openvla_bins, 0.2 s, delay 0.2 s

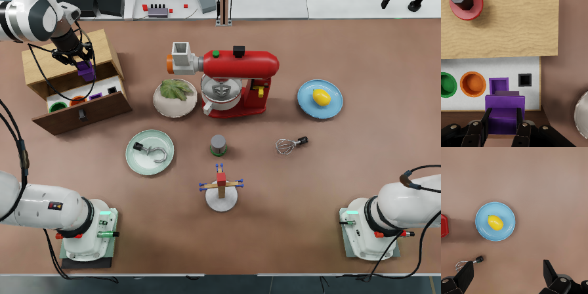R 515 -406 760, 7 39 92, 100 -2 -7, 89. L -518 -307 990, -3 38 92, 95 -27 14, 35. Camera 1058, -1 -36 -93

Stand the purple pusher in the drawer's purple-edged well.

128 128 128 128 128 128 255 127 136 147 128 128 126 1
